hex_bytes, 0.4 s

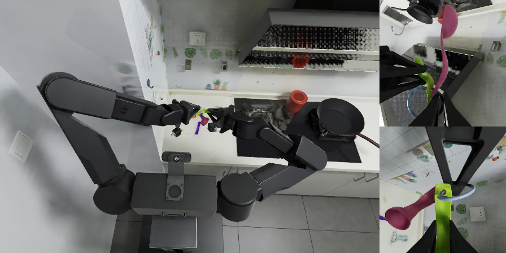R 93 754 514, -68 35 64, 2 -87 50, 15. L 39 741 521, 79 40 47, -60 34 73, 6. Camera 1271, 1 86 51, 100 -1 0

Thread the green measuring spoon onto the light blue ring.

7F87F680C73C7D87D4FFF800800800800800800FFF
